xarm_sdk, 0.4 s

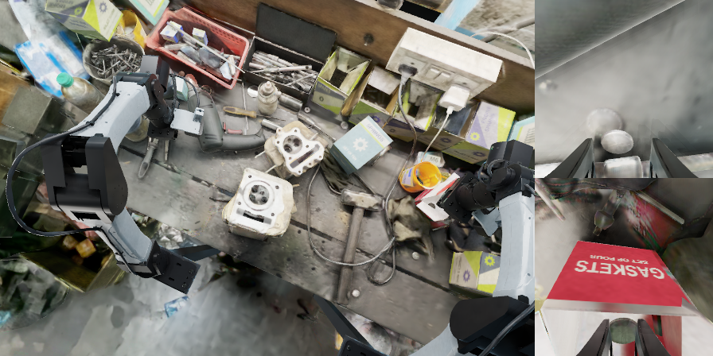R 442 -290 73, -2 4 -100, -95 32 3, 17. L 336 437 21, -3 -1 -100, -95 -33 3, 34. Camera 184 74 844, 17 8 -98, 42 -91 0
right.set_servo_cartesian([442.2, -289.6, 72.7, 178.2, 1.7, -108.7])
right.set_gripper_position(144)
left.set_servo_cartesian([336.0, 437.0, 20.5, 178.2, 0.0, -71.0])
left.set_gripper_position(290)

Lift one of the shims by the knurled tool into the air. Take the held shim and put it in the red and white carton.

right.set_servo_cartesian([437.4, -287.8, 76.9, 179.1, 2.1, -108.7])
right.set_gripper_position(4)
left.set_servo_cartesian([337.5, 437.4, 20.7, 178.7, -0.1, -71.3])
left.set_gripper_position(299)
